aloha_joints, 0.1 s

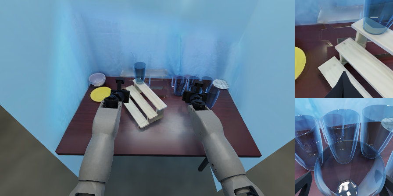R joints -23 -7 13 72 -21 -24 -25, 813 -229 105, 90 -21 -38, -23 -97 -1, 88. L joints 20 6 -5 -80 4 37 7, 795 199 130, 88 -14 -46, -16 -99 -1, 0. Torso joints -312. Base. Head 0 45. Camera 156 62 730, 70 0 -71, 0 -100 0
[0.354, 0.101, -0.085, -1.390, 0.062, 0.638, 0.114, 0.00, -0.393, -0.123, 0.219, 1.262, -0.365, -0.413, -0.435, 0.97, -0.312, 0.000, 0.000, 0.000, 0.000, 0.791]

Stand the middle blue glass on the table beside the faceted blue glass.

[0.354, 0.101, -0.085, -1.390, 0.062, 0.638, 0.114, 0.00, -0.331, -0.124, 0.218, 1.377, -0.360, -0.427, -0.458, 1.00, -0.312, 0.000, 0.000, 0.000, 0.000, 0.793]
